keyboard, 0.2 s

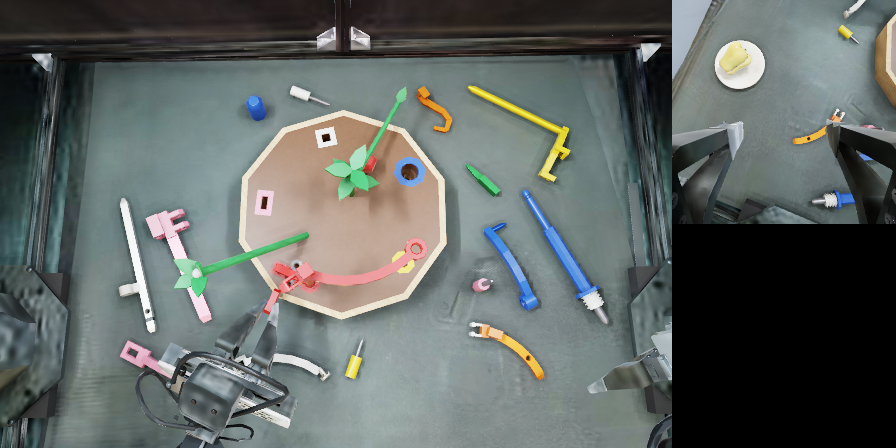R 250 501 -75, -47 86 -20, -38 0 92, 62. L -87 608 32, 39 28 88, -92 0 40, 7. Camera 718, -1 98 22, 100 1 0

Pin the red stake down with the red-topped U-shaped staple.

L> r1 x7
